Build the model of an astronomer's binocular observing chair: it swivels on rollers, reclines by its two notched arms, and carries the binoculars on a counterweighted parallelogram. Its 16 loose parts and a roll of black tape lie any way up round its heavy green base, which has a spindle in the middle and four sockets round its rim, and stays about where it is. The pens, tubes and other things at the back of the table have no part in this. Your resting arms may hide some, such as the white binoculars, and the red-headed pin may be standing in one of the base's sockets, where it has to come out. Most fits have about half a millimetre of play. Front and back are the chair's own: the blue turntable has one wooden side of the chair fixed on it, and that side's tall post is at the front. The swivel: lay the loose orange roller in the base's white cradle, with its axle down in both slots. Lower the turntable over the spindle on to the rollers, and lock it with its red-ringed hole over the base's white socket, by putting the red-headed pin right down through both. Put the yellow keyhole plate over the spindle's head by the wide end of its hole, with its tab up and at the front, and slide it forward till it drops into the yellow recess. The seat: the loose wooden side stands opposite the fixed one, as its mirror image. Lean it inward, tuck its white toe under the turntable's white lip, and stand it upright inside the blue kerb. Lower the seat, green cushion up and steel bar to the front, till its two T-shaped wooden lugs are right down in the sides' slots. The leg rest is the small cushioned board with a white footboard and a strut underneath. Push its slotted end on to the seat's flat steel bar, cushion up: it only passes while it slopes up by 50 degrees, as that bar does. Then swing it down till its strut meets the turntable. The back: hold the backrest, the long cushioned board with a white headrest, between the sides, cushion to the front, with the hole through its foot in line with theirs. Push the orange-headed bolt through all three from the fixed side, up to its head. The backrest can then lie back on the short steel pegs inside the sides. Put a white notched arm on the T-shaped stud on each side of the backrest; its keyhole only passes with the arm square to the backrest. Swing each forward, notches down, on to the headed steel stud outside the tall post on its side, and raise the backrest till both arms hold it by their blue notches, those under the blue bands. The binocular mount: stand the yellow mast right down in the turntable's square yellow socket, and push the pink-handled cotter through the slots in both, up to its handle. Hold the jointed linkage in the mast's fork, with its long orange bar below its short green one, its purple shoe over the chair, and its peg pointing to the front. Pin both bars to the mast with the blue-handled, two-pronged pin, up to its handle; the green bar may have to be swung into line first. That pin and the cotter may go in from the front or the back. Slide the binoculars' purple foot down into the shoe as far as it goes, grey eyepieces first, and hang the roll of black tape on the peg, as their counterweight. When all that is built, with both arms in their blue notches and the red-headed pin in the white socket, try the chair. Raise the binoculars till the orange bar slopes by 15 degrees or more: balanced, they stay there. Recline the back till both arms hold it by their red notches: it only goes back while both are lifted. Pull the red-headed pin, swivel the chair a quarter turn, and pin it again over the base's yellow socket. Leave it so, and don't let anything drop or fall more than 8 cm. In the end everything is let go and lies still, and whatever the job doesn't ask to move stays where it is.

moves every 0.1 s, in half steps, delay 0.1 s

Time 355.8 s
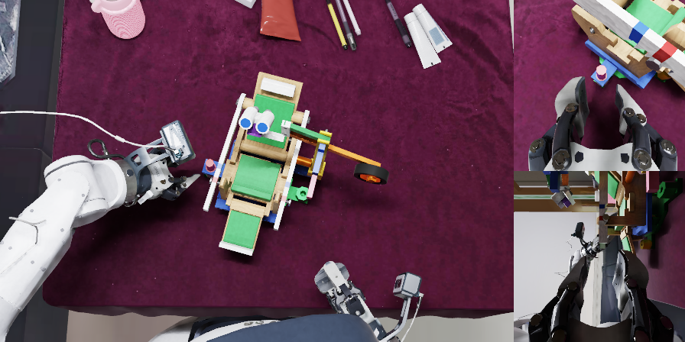C577 R529795281451499587501600502033e625750226 L472808327569565532542501409034e393750239

L521518508
L519514509
L519514509
L521512508
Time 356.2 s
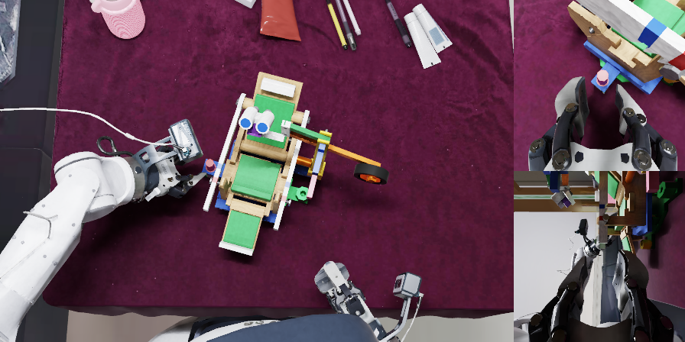C577 R529795281451499587501600502033e625750226 L475812328569565531540501409034e396752241

L515510507e507500513
L510506505e503496512
L510506503
L508508505
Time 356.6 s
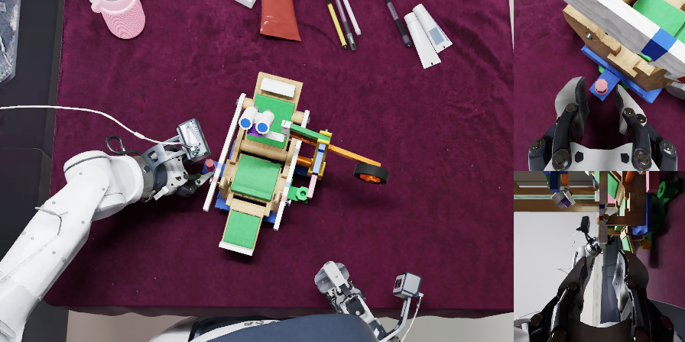C577 R529795281451499587501600502033e625750226 L478814329570565531540500408034e398753243

L512508505
L510506505
L508502505
L506500504502500500467
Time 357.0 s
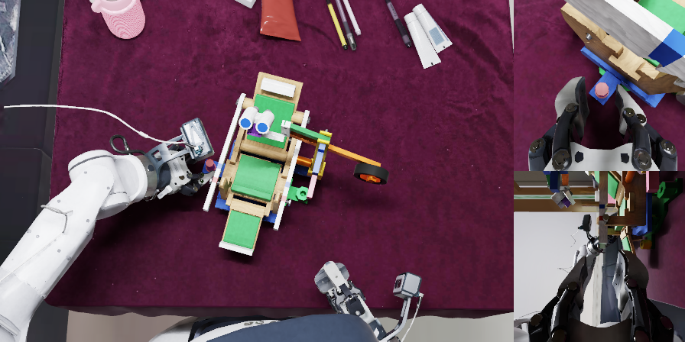C577 R529795281451499587501600502033e625750226 L479816330570565531540500409034e399753244

L504500502502500500467
L504500500500502500479
L504498500500502500486
L504498500500500500486
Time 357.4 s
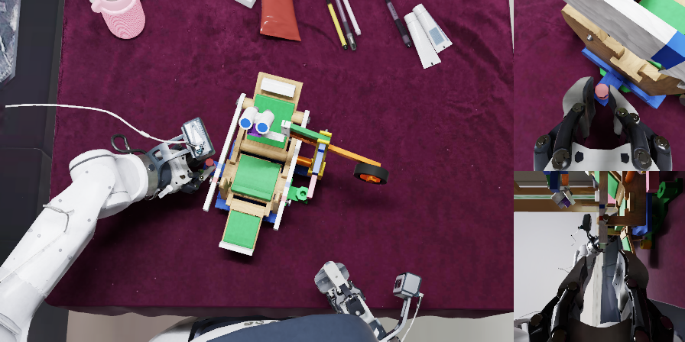C577 R529795281451499587501600502033e625750226 L479816330569565531540501408015e400754244

L504498500500500498486
hold
hold
hold
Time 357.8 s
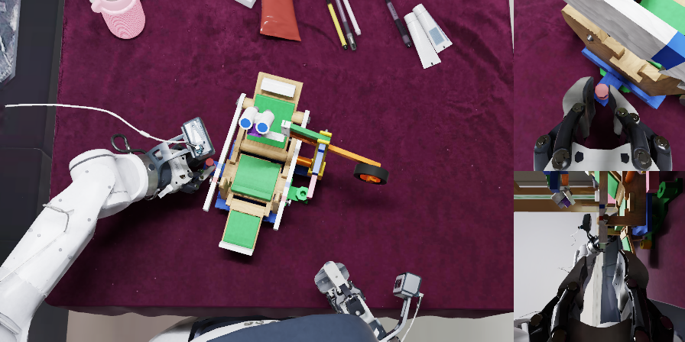C577 R529795281451499587501600502033e625750226 L479816330570565531540501408015e400754244

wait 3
L500494500
L500488500
L500482500
L498480500
L498480502
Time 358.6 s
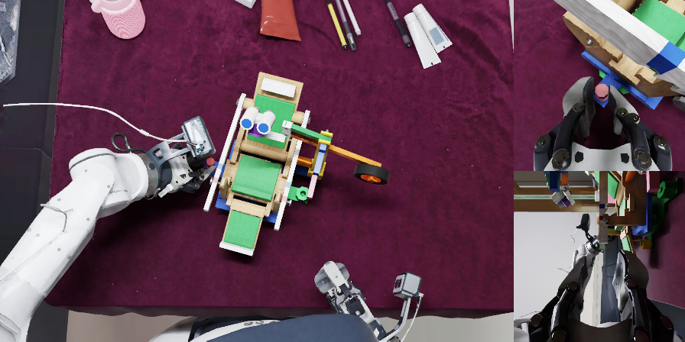C577 R529795281451499587501600502033e625750226 L480813330570564531540500408015e399753244

L498482502
L496488504
L496492504
L496494504
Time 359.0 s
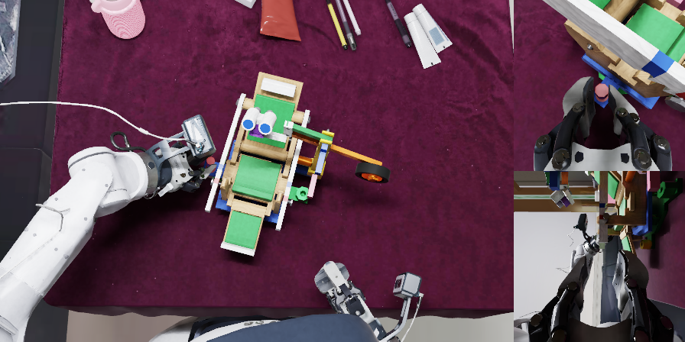C577 R529795281451499587501600502033e625750226 L480812330570565530540500408015e399753244

L496496504
L496496504
L496496504
L496498502
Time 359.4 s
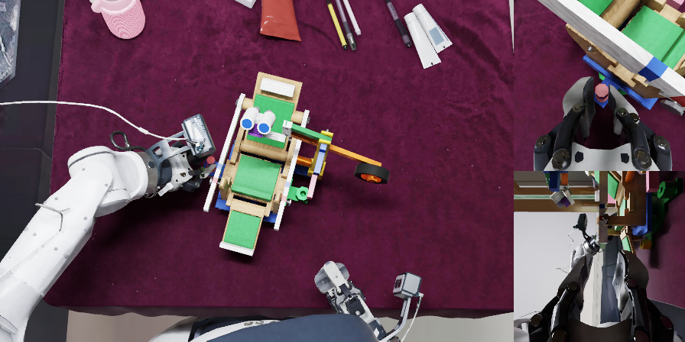C577 R529795281451499587501600502033e625750226 L480811330570564531540500408015e399753244

L496500502
L496502500
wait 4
L496502496500498500490
L495500490500496498490
L494502480502494498490
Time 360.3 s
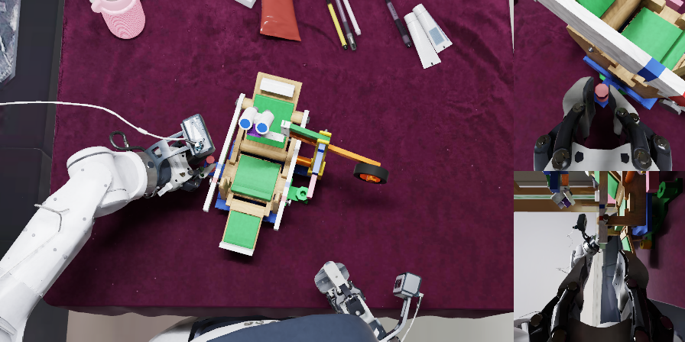C577 R529795281451499587501600502033e625750226 L480811330570564531540500409015e398752243

L494502474502492496490
L495502466502490496490
L495502460502490496490
L500502456502490496490
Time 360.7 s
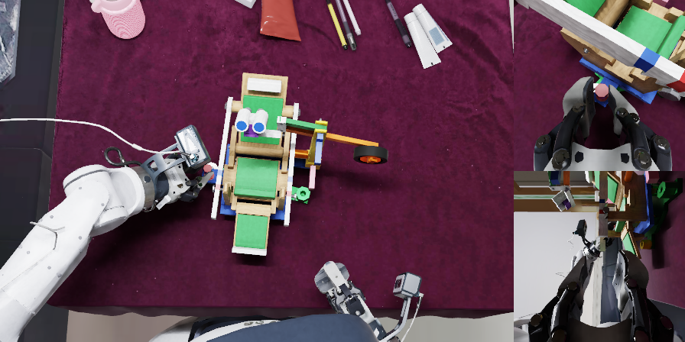C577 R529795281451499587501600502033e625750226 L479811325570561537546501411015e395752238

L504504455500488496490
L508504455500488498490
L512504455500490500490e486490473
L519502456498490498490e488490477
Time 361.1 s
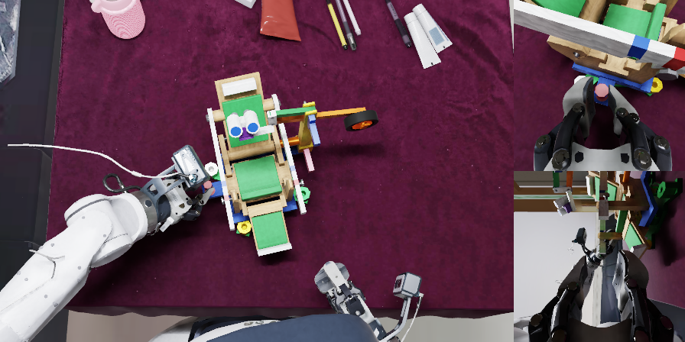C577 R529795281451499587501600502033e625750226 L479811318567560544554501416015e392751230

L523504456498490498490
L529504456498490498490
L532504455498490498490
L537502459498490498490
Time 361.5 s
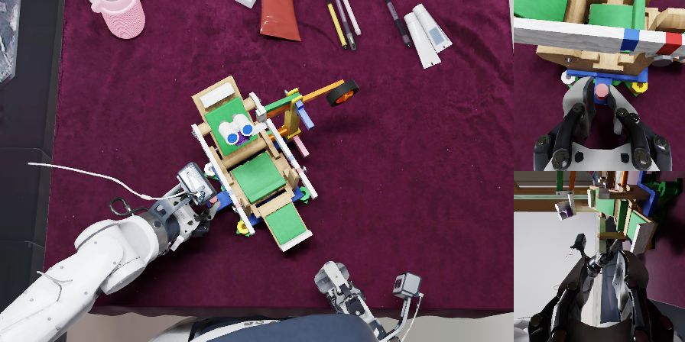C577 R529795281451499587501600502033e625750226 L483811311562560551562502422015e391751225

L541502461498490498490
L541500467498492496490
L538500473498494496490
L529498482498494498490
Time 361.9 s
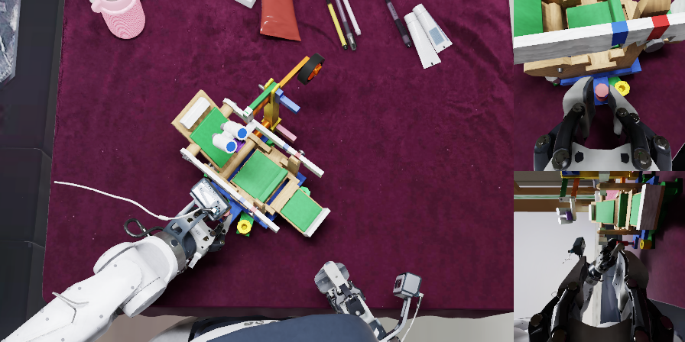C577 R529795281451499587501600502033e625750226 L488812306559560554567501426015e393753222

L525498486
L525498488500496498490e508506503
L523498488
L521496490500498498490
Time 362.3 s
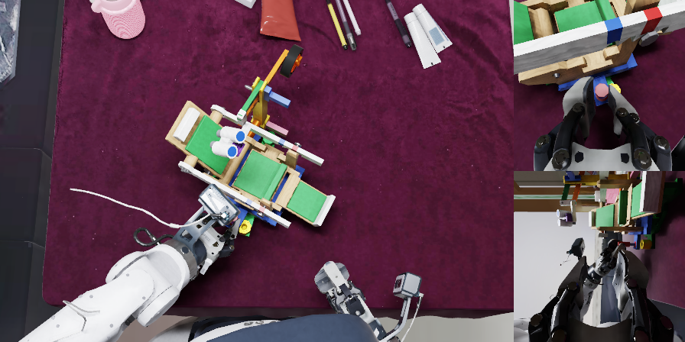C577 R529795281451499587501600502033e625750226 L491812304556560557570501429015e395755221

L519496492
L521498492500496498490
L521498492
L515498493
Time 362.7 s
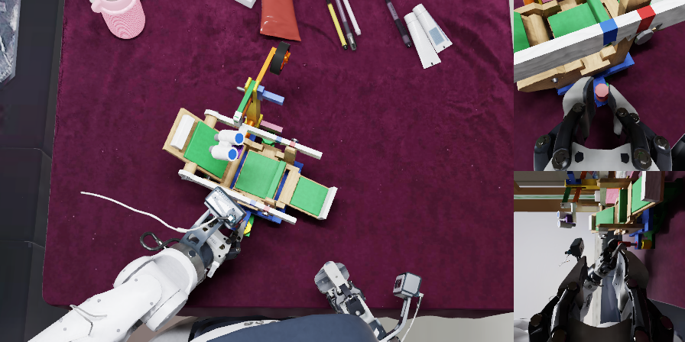C577 R529795281451499587501600502033e625750226 L493812303555560558572501431015e397756221

L510498495
L506498498
L506498498
L506498496
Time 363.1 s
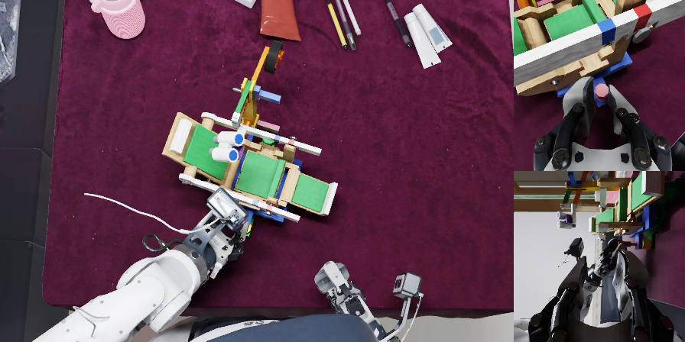C577 R529795281451499587501600502033e625750226 L494811303555560558572501431015e397757221

L508498495
L506500498
L504500498
hold
hold
